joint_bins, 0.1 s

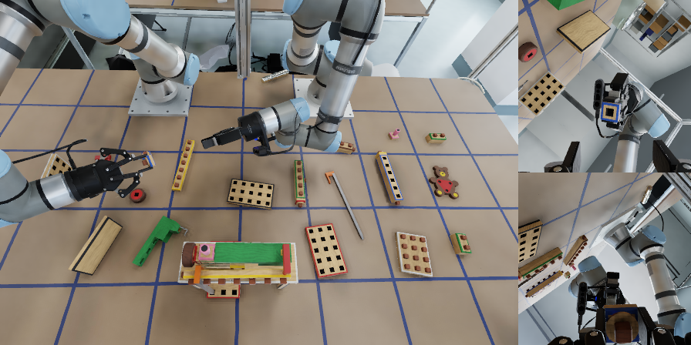R joints 70 -53 73 -35 -55 46, 513 -254 239, -54 82 -21, -73 -33 59, 31. L joints -104 -125 -124 64 37 -127, 453 -100 246, 39 -92 -7, 64 21 74, 66. Camera 869 24 809, -50 5 -87, 2 100 4

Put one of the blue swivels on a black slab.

128 128 130 130 130 128 0 125 126 131 130 132 125 190
